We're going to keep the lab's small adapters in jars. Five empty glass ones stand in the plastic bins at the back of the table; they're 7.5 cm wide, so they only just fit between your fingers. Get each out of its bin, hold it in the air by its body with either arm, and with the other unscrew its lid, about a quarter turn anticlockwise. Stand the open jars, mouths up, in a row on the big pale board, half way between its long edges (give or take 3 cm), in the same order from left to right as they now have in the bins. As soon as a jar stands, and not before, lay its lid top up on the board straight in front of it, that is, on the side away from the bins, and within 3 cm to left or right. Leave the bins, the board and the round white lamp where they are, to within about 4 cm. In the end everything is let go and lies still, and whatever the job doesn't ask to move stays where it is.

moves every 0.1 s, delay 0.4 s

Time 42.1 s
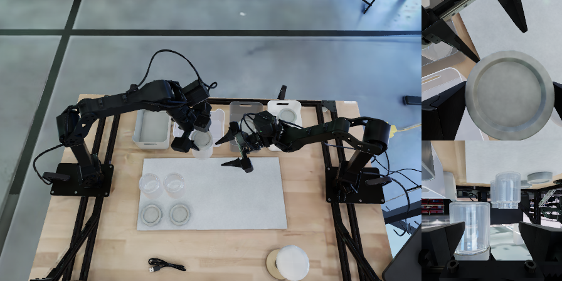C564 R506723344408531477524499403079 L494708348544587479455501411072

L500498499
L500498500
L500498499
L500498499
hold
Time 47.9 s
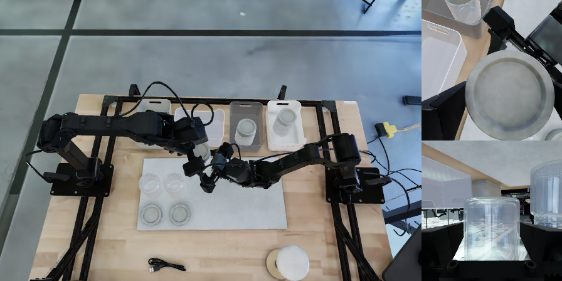C564 R489730341415532543455499411075 L493707338547587515530501405072

R501513477500470500490 L506511441498488500490
R502514473500468500490 L505512443499486500490
R502515476501472500490 L504523455499490500490
R501515481501477500490 L503532469500493500490
R500515489500487500490 L503540487500497500490
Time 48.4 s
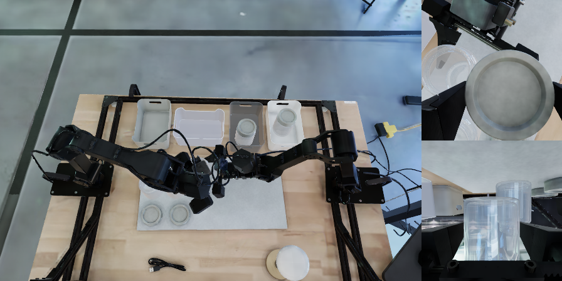C564 R488735331405532501498498400075 L495712312543587524548500412072

R500515495500494500490 L501543496
R499511499 L500538500
R499507501 L500531500
R500504501500500500514 L500517500
R500503500500500500506 L500507500
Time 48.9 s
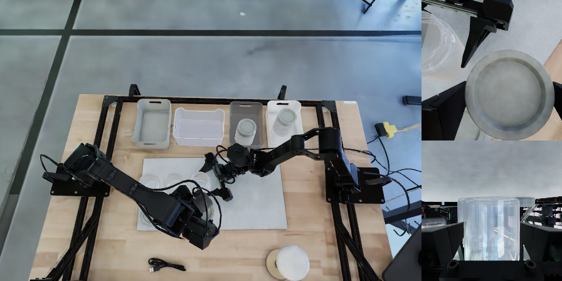C564 R489743321412532465536498407075 L496726296539587529560500420072

R501503500500500499505
hold
hold
hold
hold
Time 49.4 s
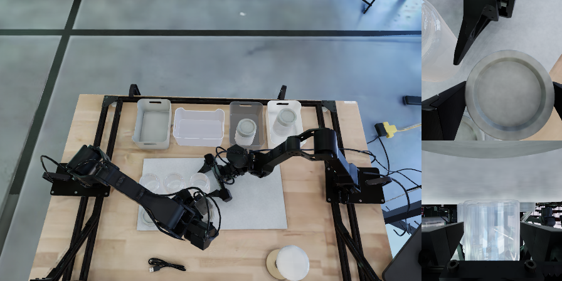C564 R488745321412531465537498407079 L496737296539587529560500420072

hold
R503495502 L500506500
R507490503 L500514500
R513481506 L501523499
R516474507 L501529499
R519468508 L500527500
R520464508 L500521500
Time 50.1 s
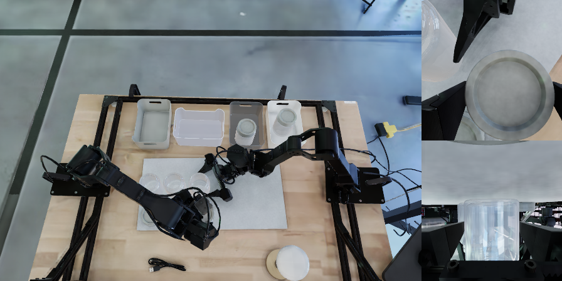C564 R489744321412532465536498407079 L496738296540587529560500420072

R520464508 L500514500
R518466507 L500509500
R513475505 L500505500500500500514
R508484504 L500502500500499500509
R504494501 L500501500500500500507
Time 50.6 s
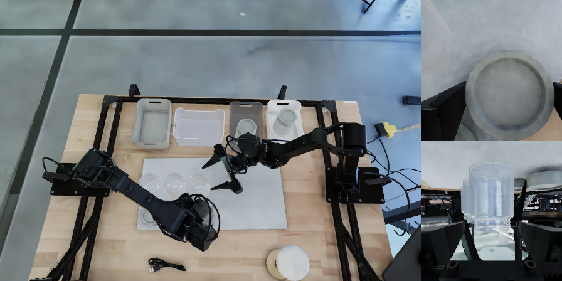C564 R498729324412531465536498407079 L496750296539587529560500420072

R501498500
hold
hold
hold
R505500504500501500500 L500496499
